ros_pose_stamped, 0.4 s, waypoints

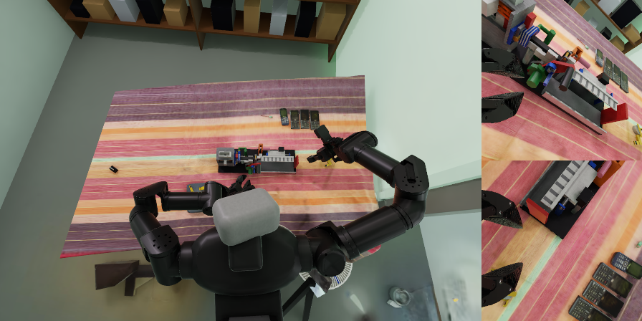R 434 -383 123, 24 17 -96, 53 -85 -1, 56. L 334 -28 92, 63 -39 -67, -76 -50 -42, 22. Camera 66 0 1286, 30 0 -96, -5 -100 -2
right_pose: {position: {x: 0.4340, y: -0.3827, z: 0.1232}, orientation: {x: -0.951, y: -0.273, z: -0.138, w: 0.047}}
right_gripper: {position: 0.0564}
left_pose: {position: {x: 0.3340, y: -0.0282, z: 0.0915}, orientation: {x: -0.764, y: 0.502, z: -0.405, w: 0.010}}
left_gripper: {position: 0.0215}

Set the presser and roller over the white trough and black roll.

right_pose: {position: {x: 0.4313, y: -0.5077, z: 0.1008}, orientation: {x: -0.989, y: -0.064, z: -0.131, w: 0.004}}
right_gripper: {position: 0.0571}
left_pose: {position: {x: 0.3341, y: -0.0282, z: 0.0917}, orientation: {x: -0.764, y: 0.502, z: -0.406, w: 0.010}}
left_gripper: {position: 0.0225}
